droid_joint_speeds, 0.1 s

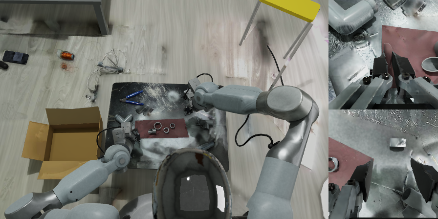R joints 46 70 -110 85 136 -32 16, 541 -85 51, 18 13 -97, 50 -87 -2, 48. L joints 47 -36 19 -116 -87 13 -48, 456 176 20, 65 -15 -75, 3 -98 22, 9. Camera -8 55 1282, 41 -1 -91, 1 -100 2

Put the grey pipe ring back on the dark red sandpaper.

[-0.01, 0.09, -0.01, -0.17, -0.05, -0.17, -0.12, 0.48, 0.00, 0.00, 0.00, 0.00, 0.00, 0.00, 0.00, 1.00]
